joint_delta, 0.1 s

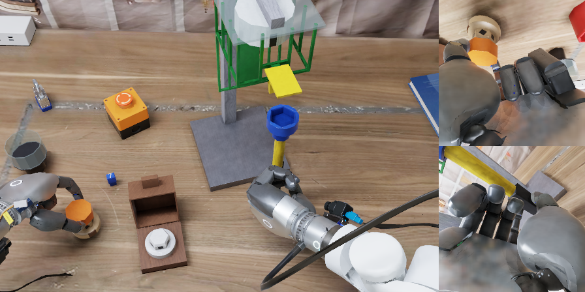R joints -20 -64 -79 -121 -134 2 14, 525 -61 110, 98 -7 -20, -8 -100 -4, 19, tips -45 -146 237, -46 -176 237, -11 -127 172, 11 -127 167, 23 -134 139. L joints 80 27 -15 -114 43 -5 -32, 450 303 65, 7 -26 -96, 95 32 -2, 43, tips -76 139 221, -76 196 222, -32 148 127, -13 150 125, 2 166 111. Camera -5 -6 892, 60 6 -80, 7 -100 -2

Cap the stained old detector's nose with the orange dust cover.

R500500500500500500500481t500500500i500501500m500500500r500500500 L496501506514501495506481t500500500i500500500m500500500
